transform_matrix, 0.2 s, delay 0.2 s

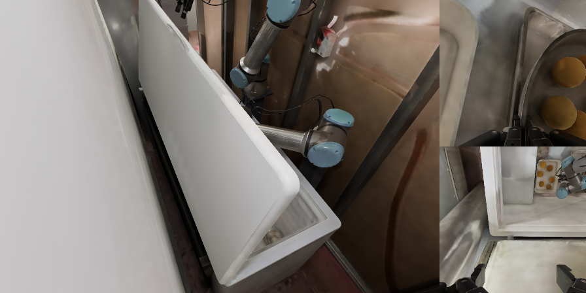R 357 -537 1035, 48 -3 -88, 6 100 0, 88. L 433 -94 68, -18 45 -88, -9 88 47, 6. Camera 769 695 1471, -31 -59 -75, -89 46 0
right matrix: -0.878 0.057 0.475 0.357 0.049 0.998 -0.029 -0.537 -0.476 -0.002 -0.879 1.035; gripper: 0.088
left matrix: -0.980 -0.093 -0.177 0.433 -0.164 0.880 0.446 -0.094 0.114 0.466 -0.877 0.068; gripper: 0.006

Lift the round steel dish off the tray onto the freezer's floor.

left matrix: -0.980 -0.094 -0.175 0.434 -0.164 0.881 0.443 -0.097 0.113 0.463 -0.879 0.088; gripper: 0.000
